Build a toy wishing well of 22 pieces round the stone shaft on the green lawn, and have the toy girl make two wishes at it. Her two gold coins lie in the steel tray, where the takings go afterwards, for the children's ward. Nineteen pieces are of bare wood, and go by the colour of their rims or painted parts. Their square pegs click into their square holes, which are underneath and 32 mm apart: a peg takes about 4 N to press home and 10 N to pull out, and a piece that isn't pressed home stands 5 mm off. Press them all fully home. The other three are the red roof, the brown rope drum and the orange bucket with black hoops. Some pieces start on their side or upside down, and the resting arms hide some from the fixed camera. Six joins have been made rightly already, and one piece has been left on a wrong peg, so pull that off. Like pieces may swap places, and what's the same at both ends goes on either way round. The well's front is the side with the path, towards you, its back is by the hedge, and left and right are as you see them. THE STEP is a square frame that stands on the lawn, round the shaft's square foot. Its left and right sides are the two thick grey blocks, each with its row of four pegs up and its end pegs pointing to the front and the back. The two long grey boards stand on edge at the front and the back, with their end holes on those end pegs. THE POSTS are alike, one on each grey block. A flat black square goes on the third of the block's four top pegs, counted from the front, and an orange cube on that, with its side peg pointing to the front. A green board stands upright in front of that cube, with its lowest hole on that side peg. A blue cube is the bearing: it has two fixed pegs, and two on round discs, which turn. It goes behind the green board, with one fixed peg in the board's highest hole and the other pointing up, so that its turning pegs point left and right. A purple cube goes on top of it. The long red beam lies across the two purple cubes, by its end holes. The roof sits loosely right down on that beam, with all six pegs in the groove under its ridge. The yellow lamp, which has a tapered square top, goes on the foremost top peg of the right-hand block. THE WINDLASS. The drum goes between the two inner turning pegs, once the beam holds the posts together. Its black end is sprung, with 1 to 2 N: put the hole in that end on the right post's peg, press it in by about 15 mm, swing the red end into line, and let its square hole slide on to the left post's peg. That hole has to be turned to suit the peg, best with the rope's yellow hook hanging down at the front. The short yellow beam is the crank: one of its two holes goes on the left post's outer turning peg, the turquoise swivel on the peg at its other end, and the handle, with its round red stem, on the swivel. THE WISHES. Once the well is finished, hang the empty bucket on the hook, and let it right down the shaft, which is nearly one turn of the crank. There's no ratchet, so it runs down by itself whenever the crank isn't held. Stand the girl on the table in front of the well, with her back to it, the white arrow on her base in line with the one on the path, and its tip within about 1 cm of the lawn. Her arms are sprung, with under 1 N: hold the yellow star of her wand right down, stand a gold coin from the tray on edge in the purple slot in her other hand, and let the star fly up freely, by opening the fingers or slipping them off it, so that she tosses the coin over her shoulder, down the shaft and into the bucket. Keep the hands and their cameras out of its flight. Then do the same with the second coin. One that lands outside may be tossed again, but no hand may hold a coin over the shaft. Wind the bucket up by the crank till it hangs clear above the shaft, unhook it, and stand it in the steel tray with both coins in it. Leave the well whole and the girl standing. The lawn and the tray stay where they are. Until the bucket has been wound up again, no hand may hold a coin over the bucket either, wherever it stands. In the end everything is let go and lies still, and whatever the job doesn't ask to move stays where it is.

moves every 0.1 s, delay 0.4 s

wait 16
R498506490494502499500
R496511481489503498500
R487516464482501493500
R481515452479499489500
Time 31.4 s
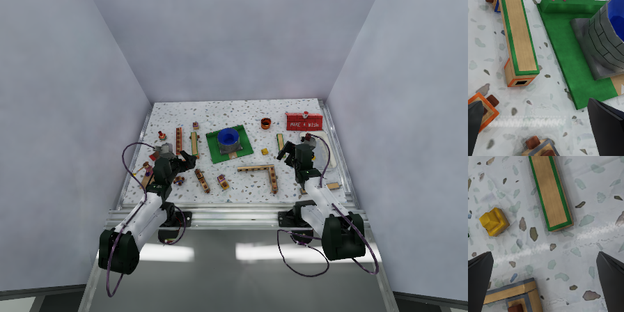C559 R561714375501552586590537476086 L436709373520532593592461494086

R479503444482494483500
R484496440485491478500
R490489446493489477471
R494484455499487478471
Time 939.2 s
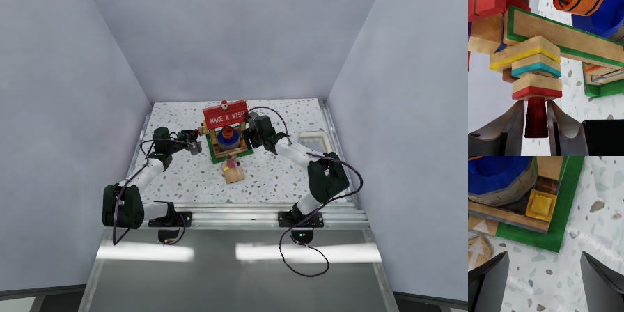C559 R516706394460563566585500552059 L452688393575524562512587452017

L498501502
L498501502
L498501502
L498501502
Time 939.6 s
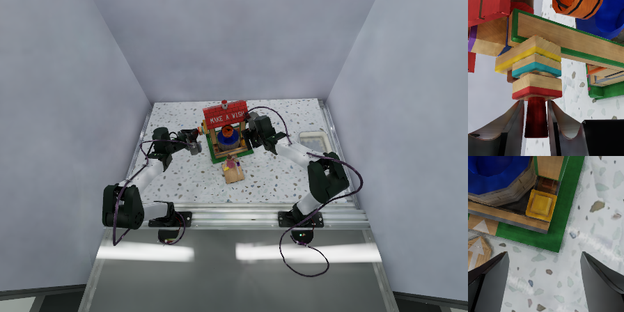C559 R516706394460563566585500552059 L452688393575523562512587453017

L498502502
L498502502
L498502502
L498502502
L498502502
L498502502
L498502502
L498503502
L498503502
L498502502
L498503502
L498503502
L498503502
L498503502
L498503501
R498489510509506500500 L497502501
R497479519518512501500 L496501500501498501500
R485463516529519504526 L496501499
R477450511537524509526 L496501499
R467438493539524518518 L496502499
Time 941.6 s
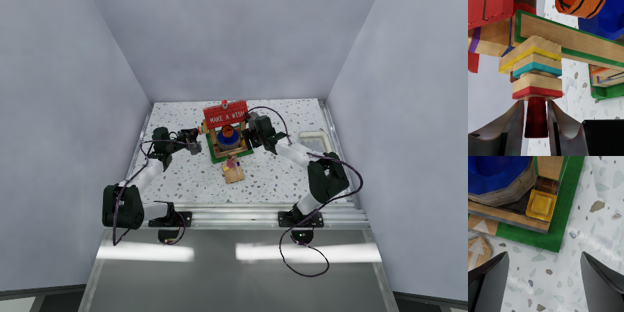C559 R516706394460563566585499552059 L452687393575522562512588454017

R462430480540524527500 L496504499500497501500
R461445487532519528500 L496505498499497501500
R459462499525513527500 L496506498499497501500
R473489522514509518500 L497507498
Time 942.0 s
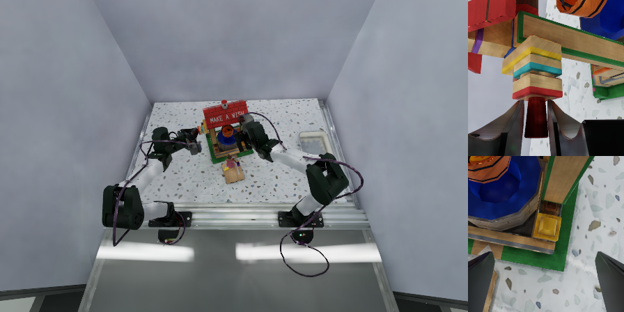C559 R508702393466548581589489544084 L452686393575522563512588455017

R484516535506506507500 L497509498498498501500
R495518536502505502500 L498512498496499501500
R500510535502505502500 L499513497496499500500
R498496524503503503500 L499513497495499500500
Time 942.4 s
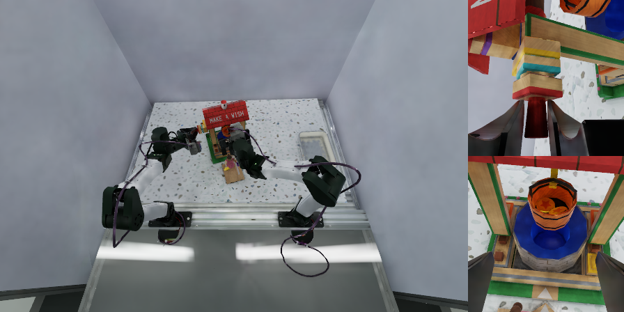C559 R491690387466515593594497535084 L452685394574520564512589457017

R496490515503501504500 L498513498495499501500
R495489509503501503500 L498514498495499501500
R496490508503500503500 L498514498495499501500
R496491508503501503500 L498513498495499500500
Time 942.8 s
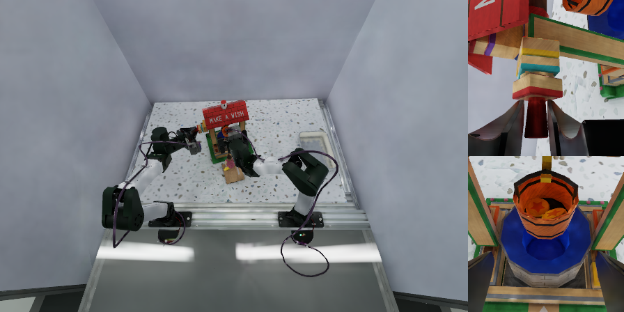C559 R490700395472516595596497529084 L452685394574520564512590458017

R496492507503501502500 L498513497495499500500
R497493507502501502500 L498514498495499500500
R497494507 L499514497495499500500
R497494507 L499514497495499500500
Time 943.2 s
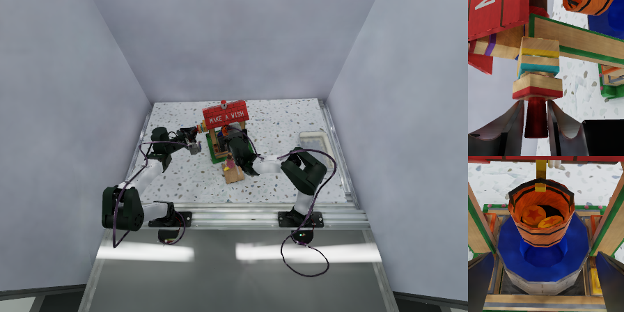C559 R490699396472515595596498529084 L452685394574520564512590458017

R497494507 L499514497495499500500
R497494507 L499514497495499500500
R498495506 L499514497495499500500
R500498504 L499513497495499500500
R500499502 L499513498495499500500
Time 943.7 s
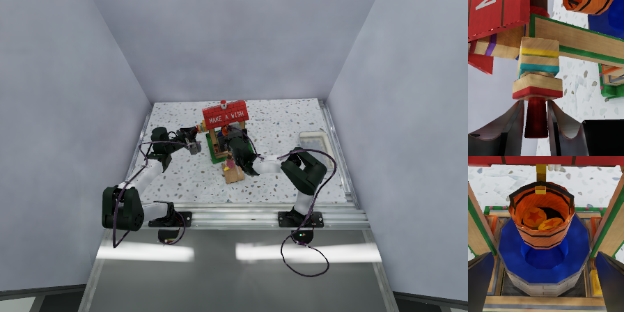C559 R490699397472514595596498529084 L451685394574520564512590458017

R501499502 L499512498495499501500
L499511498496499500500
L499511498496499500500
L500511498496499500500
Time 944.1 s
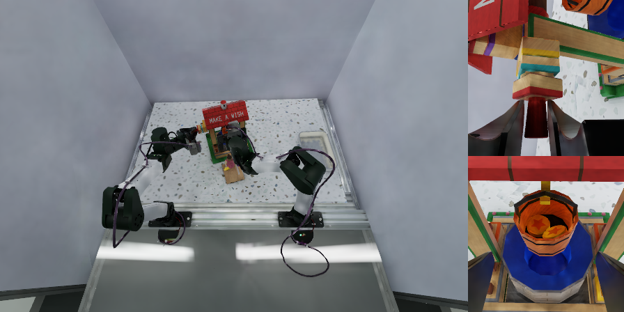C559 R489698397472513595596499529084 L451685394574520564512590458017

L499511498495499500500
L499511498495499500500
L499511498495499500500
L499510498495499500500
L500510498495499500500
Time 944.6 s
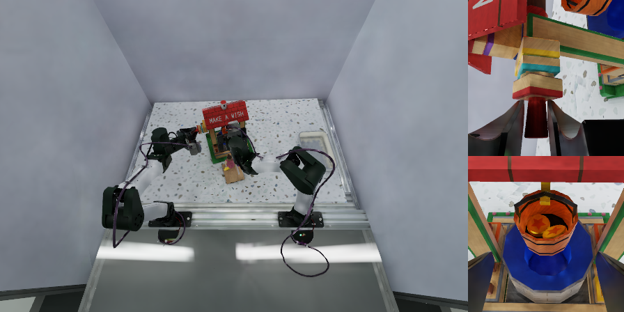C559 R489698398472513595596499529084 L451685393574520564512590458017

L500511498495499500500
L499511498495499500500
L498515501495499501500
L497520504496498501500
L498521503495498501500
L498523502495499501500
L499521500495499501500
L499520500495499501500
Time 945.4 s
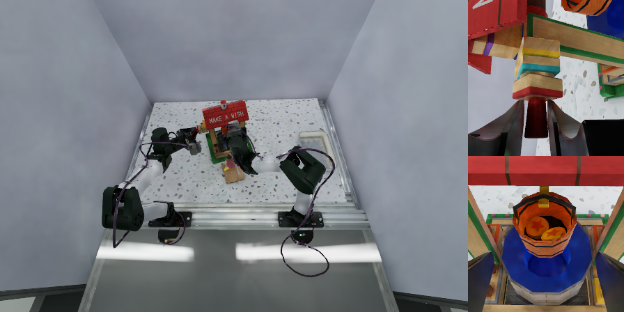C559 R489697398472513595596499528085 L451685394574520564512590458017

L499519500495499501500
L499518500495499501500
L499517500496499500500
L499515500496499500500
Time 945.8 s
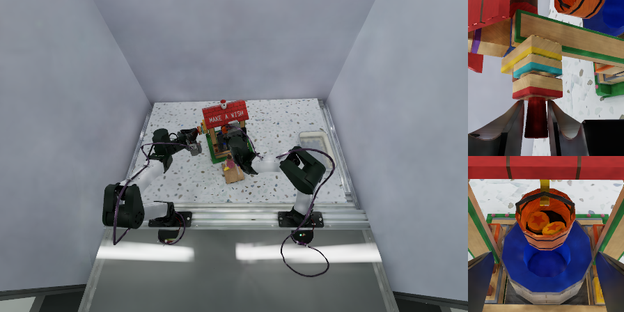C559 R489697398472513595596499528085 L451688394574520564512590457017

L499510500497500500500
L500503500498500500500
L500502500
L500502500
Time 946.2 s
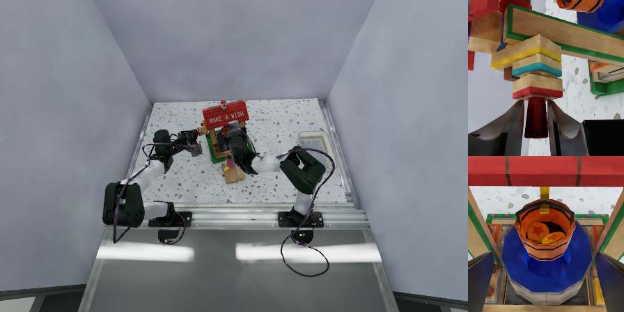C559 R489697398472513595596499528085 L451690394574521564512589456017

L499503500
L499503500
L500502500
L500503500
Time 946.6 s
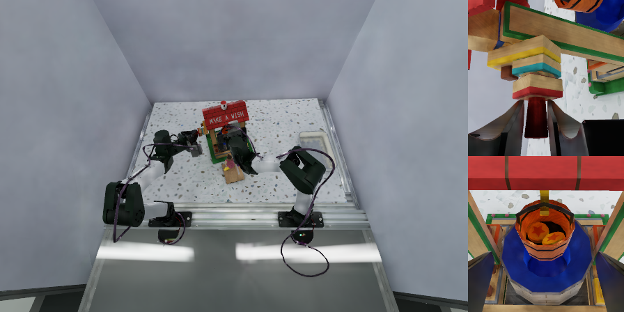C559 R489697398472513595596499528085 L451691394573522564512589456017

L499503500
L499503500
L500503500
L499503500
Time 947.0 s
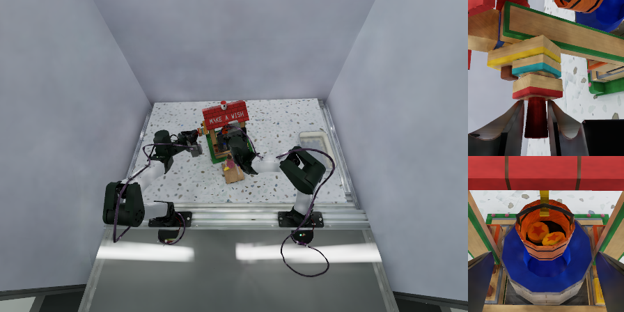C559 R489697398472513595596499528085 L451691394573522564512589456017

L499503500
L500503500
L500503500
L499503500
L499503500
L499502500
L499503500
L499503500
L500503500
L500503500
L499502500
L499502500
L499503500
L500503500
L499503500
L499503500
L500503500
L500503500
L499503500
L499503500
L499503500
L499503500
L499503500
L500502500
L500502500
R501507499 L500502500
R502513499 L500502500
R498512505501499500500 L500502500
R494511509501499501500 L500502500
R492512516
R489510521501498500500
R489506523501497501500
R489505522501497501500
R491504518501497501500
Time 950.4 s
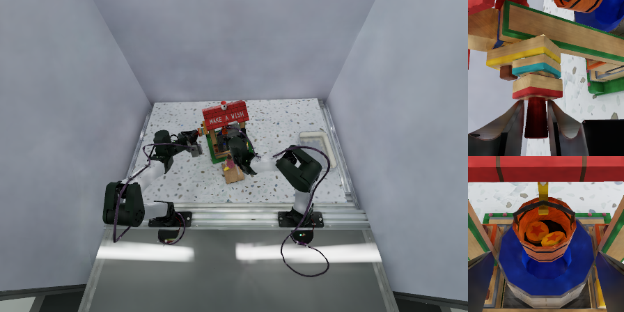C559 R488701400473513595596499527085 L451691394573522564512589456017

R490504515501497500500
R492503510501496500500
R493501507501497500500
R494499503501497501500
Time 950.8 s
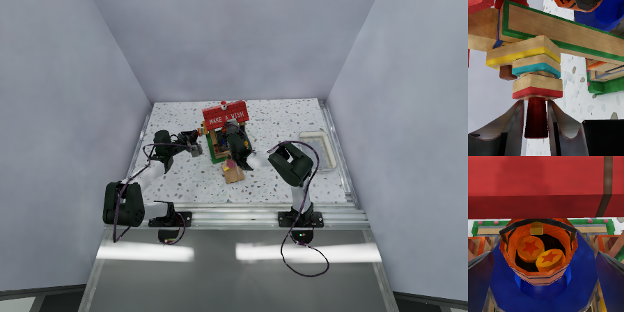C559 R487705408475513596597499526085 L451691394573522564512589456017

R494498501500497501500
R495498499500497501500
R495498499500497501500
R496499499500497501500
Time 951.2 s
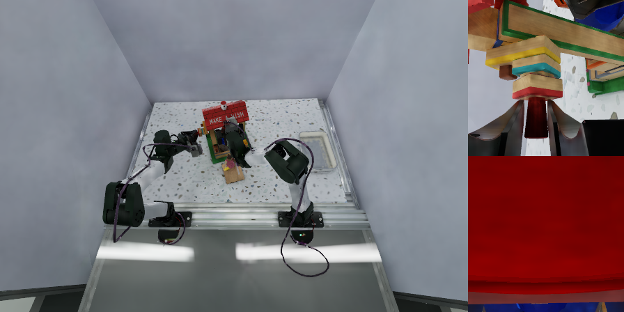C559 R486706411475513596597498525085 L451691394573522564512589456017

R496499499500497501500
R495499499500497501500
R495499499500497501500
R496499499500497501500
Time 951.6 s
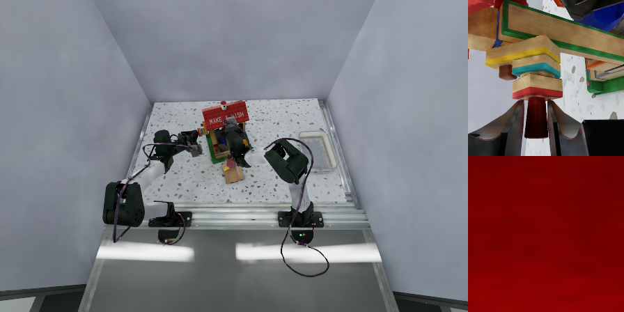C559 R486706412475513596597498525085 L451691394573522564512589455017

R495499499500497501500
R495499499500497501500
R496499499500497501500
R496499499500497501500
R495499499500497501500
R495499498500497501500
R495499498500497501500
R495499498500497501500
R495499498500497501500
R495499499500497501500
R496499499
R497499499
R498499499
R498499499
R498499499
hold
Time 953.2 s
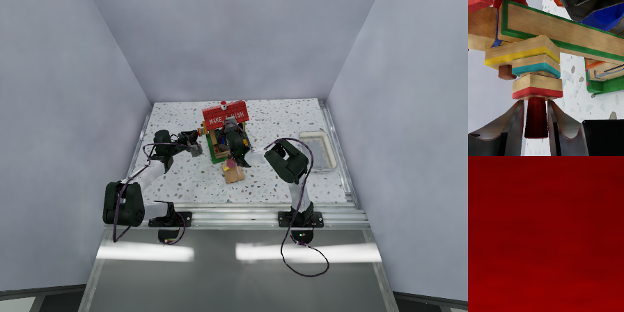C559 R485706412474513596596499527085 L451691394573523564512588455017

hold
R499499500500499500460
R499499500500499500460
R499499500500499500460
R500499500500500500460
R500499500500500500460
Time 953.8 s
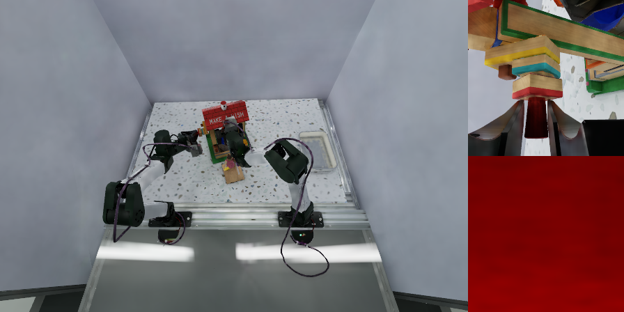C559 R485706411473513595596499527079 L451691394573523564512588455017

R500499500500500500460
hold
hold
hold
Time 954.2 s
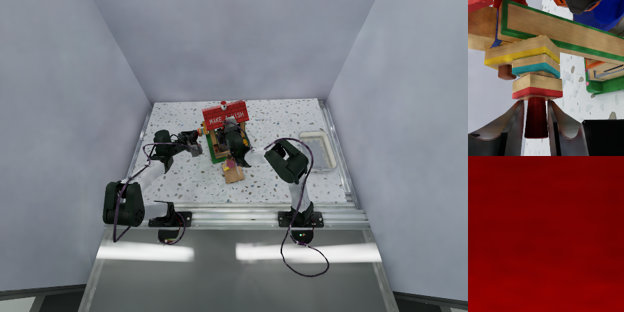C559 R485706411472513595596499528061 L451691394573523564512588455017

hold
R502495498502499500490
R503491496503499501490
R504489495504499501490
R505487495504499501490
R504484496504499501490
R504480497504499502490
R503476497505499502490
R502471498505499503490
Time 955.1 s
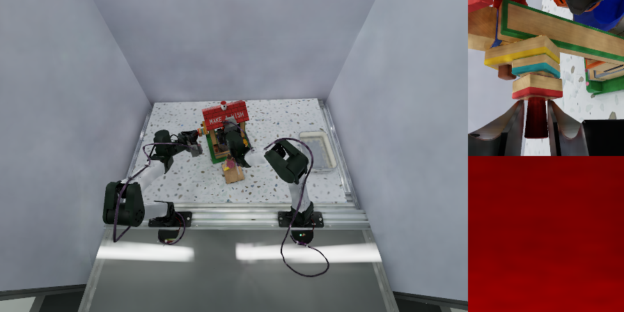C559 R485706411472512595596498529061 L451691394573523564512588455017

R502472498505500504490
R502473498505500504490
R502479499504500503490
R502484499503500502490
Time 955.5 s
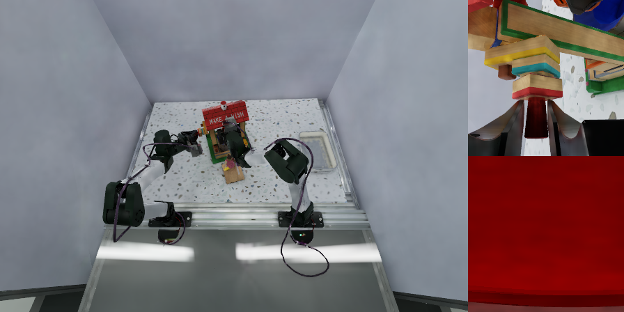C559 R485706411471512595596498529061 L451691394573523564512588455017

R502484499503500502490
R502484499503500502490
R502484499503500502490
R502484499503500502490
R501484499503500502490
R501485499503500502490
R501490499
R501494500
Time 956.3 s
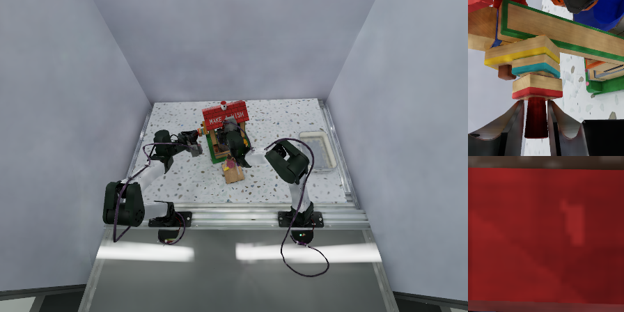C559 R485705411471511595596498530061 L451691394573523564512588455017

R501496500
R501496500
R501496500
R500496499
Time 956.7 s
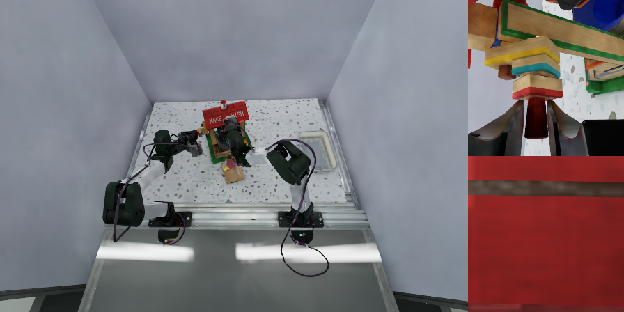C559 R485702411471510595596498530061 L451691394573523564512588455017

R500496500
R501496500
R501496500
R500496499
R500496499
R500496499
R501496500
R501496500
R501496500
R500496499
R500496500
R501496500
R501496500
R503495495501501502490
R505493490502503503490
R505495488501503503490
R505497489501503502490
R503502488499502501490
R504507486
R506510484496502500490
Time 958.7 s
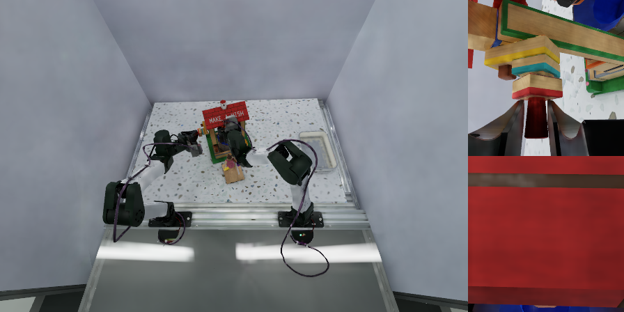C559 R486701410471509595596498529061 L451691394573523564512588455017

R506510484496502500490
R506511480496502500490
R506514476496501499490
R504516483496501499490
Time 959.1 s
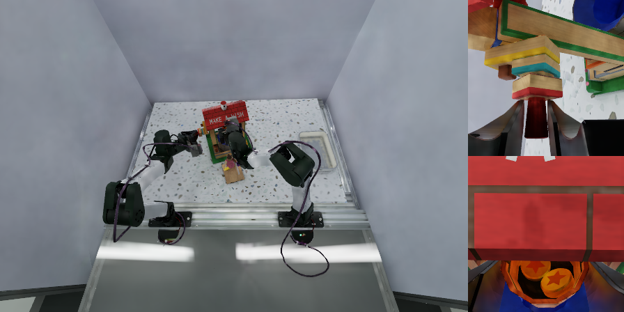C559 R487700408472508596596498529061 L451691394573523564512588455017

R501513493497501499490
R501509499497502500490
R501509500497502500490
R501509500497502500490
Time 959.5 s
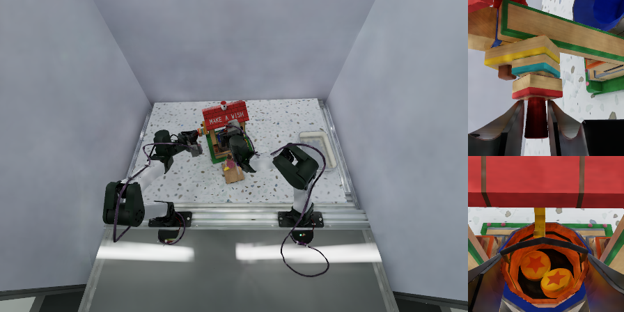C559 R488700402471510595596499529061 L451691394573523564512588455017

R501509500498502500490
R501509500498502500490
R501509500498502500490
R502509500498502500490
R501509500498502500490
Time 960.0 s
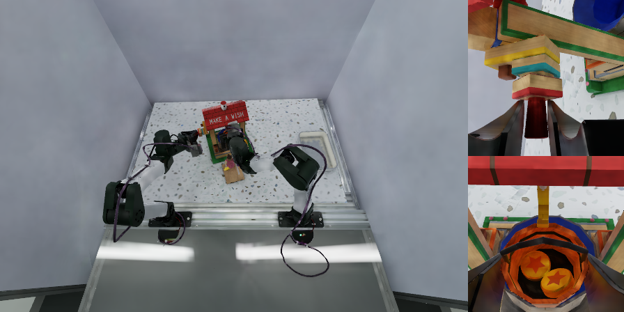C559 R488701401471510595596499530061 L451691394573523564512588455017

R502509500498502499490
R502509500498502499490
R501509500498502499490
R501509500498502499490
R501509500498502499490
R501509500
R501509500
R500509500
R500508500
R499508499
R499508499
R498508499
R498508499
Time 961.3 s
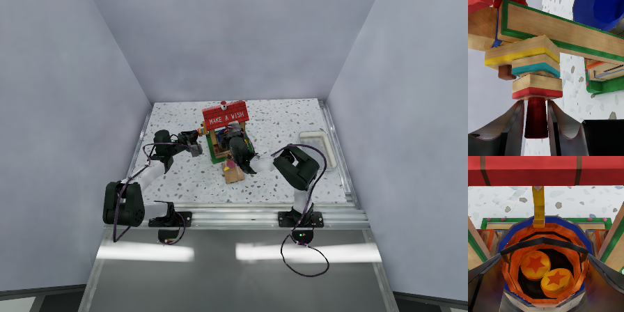C559 R488701402472510596596500528061 L451691394573523564512588455017

R498508499
R498508499
R498508499
R498507499
R498507499
R499504499
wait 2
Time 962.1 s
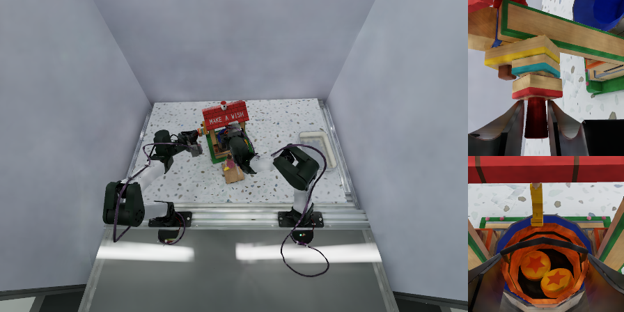C559 R489702401473511596596499527061 L451691394573523564512588455017

hold
R504499490 L500500500500500500533
R508498479 L500500500500500500533
R527497480498498499490 L499500500500500500526
R544490485498497498490
